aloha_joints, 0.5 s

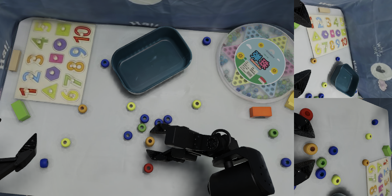R joints 9 -21 28 -121 29 34 66, 275 13 38, 7 69 -72, 99 -10 0, 50. L joints 57 8 49 -161 27 48 -33, 267 333 222, 78 -22 -59, -28 -96 -2, 92. Camera 193 16 878, 25 2 -97, 10 -100 0
[0.999, 0.134, 0.849, -2.817, 0.471, 0.843, -0.571, 1.00, 0.162, -0.368, 0.495, -2.119, 0.514, 0.593, 1.145, 0.55]

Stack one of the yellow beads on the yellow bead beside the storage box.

[0.999, 0.134, 0.849, -2.817, 0.471, 0.843, -0.571, 1.00, 0.188, -0.360, 0.455, -2.250, 0.539, 0.728, 1.171, 0.56]
